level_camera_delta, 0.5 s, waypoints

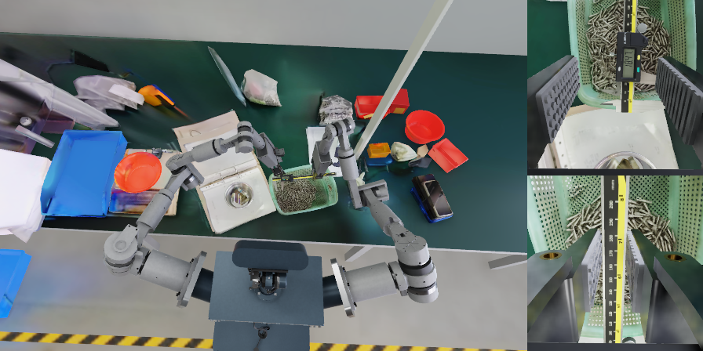R 237 1136 585, 0 100 1, 12 1 -99, 15. L 83 1056 580, 42 91 6, 15 0 -99, 51. Camera 1319, 1 89 45, 100 -1 0

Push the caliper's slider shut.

R469510500500499501485 L527504490500502501502
